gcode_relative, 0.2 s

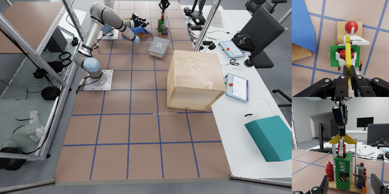R 484 286 199, 89 44 -12, 44 -90 0, 73. L 667 387 256, 1 -1 -100, 98 21 1, 8. Camera 421 -1124 993, 3 49 -87, 100 -3 2

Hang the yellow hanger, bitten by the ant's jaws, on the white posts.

T1 G91 G1 X0.0 Y0.0 Z0.0 A0.0 B0.0 C0.0 S73.7
T2 G91 G1 X3.5 Y0.2 Z0.7 A0.0 B0.0 C0.0 S0.3
